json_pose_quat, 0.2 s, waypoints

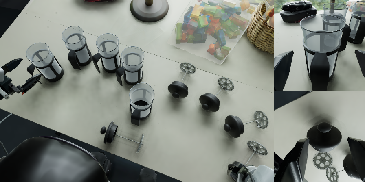R 180 -327 91, 9 -13 -99, 38 92 -9, 51. L 263 358 121, 95 -27 -15, -27 -96 1, 83. Camera 83 -70 686, 37 14 -92, 35 -94 0
{"right": {"position": [0.180, -0.327, 0.091], "rotation": [0.058, 0.193, 0.978, -0.056], "gripper": 0.051}, "left": {"position": [0.263, 0.358, 0.121], "rotation": [0.092, 0.750, -0.102, 0.647], "gripper": 0.083}}

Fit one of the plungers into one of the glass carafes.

{"right": {"position": [0.180, -0.332, 0.066], "rotation": [0.055, 0.194, 0.978, -0.057], "gripper": 0.050}, "left": {"position": [0.285, 0.354, 0.123], "rotation": [0.091, 0.751, -0.101, 0.646]}}
